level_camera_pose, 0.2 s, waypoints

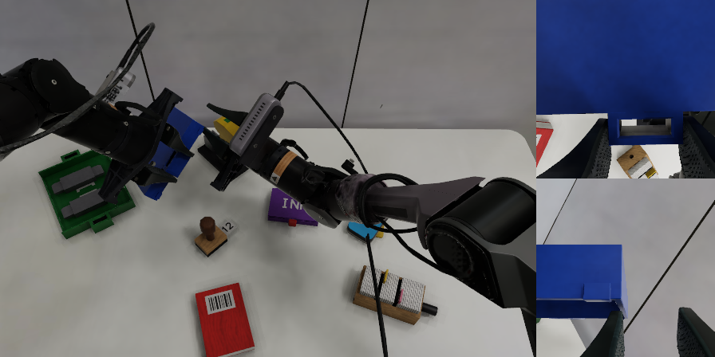R -91 488 475, -80 -14 58, 55 -56 63, 28. L -133 486 387, 47 84 27, 54 -52 66, 36. Camera 688, 0 80 59, 100 0 0
R477622369420486558555444563028 L467621347547584527554448566036

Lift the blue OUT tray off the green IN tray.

R477622368420486558555445562027 L468617346549583528555446564000
